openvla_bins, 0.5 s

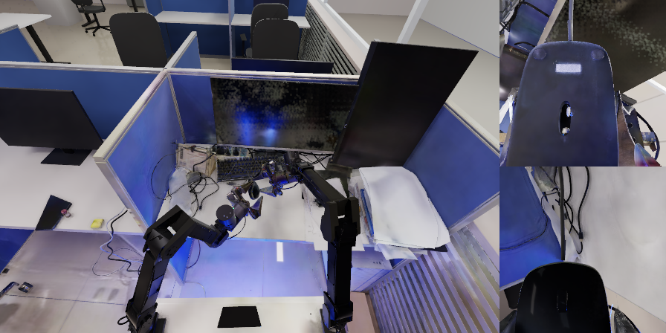R 29 77 921, -85 26 46, 48 75 45, 59. L 27 99 892, 59 -65 47, -45 -76 -47, 87. Camera 893, 3 -69 -72

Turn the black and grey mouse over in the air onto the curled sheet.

164 124 113 144 122 104 87 115 143 117 128 128 128 255
